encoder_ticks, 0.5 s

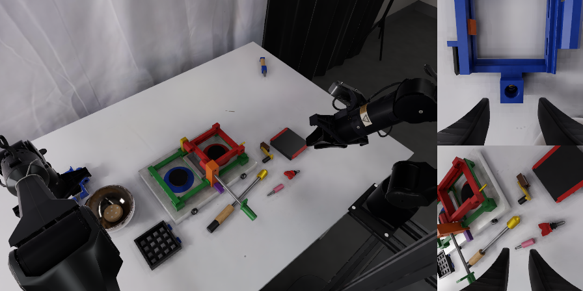R joints 16 48 -34 5 48 59, 191 -201 177, 49 26 -83, -47 -72 -51, 19. L joints 3 127 -102 -3 61 4, 477 339 65, 15 0 -99, 5 -100 1, 46. Camera 0 227 697, 49 -37 -79, -60 -80 0
2231,2597,1656,2104,2591,2716,19,2078,3491,883,2012,2745,2097,46

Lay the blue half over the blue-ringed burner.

2231,2597,1655,2104,2591,2716,18,2075,3516,891,2011,2712,2096,45
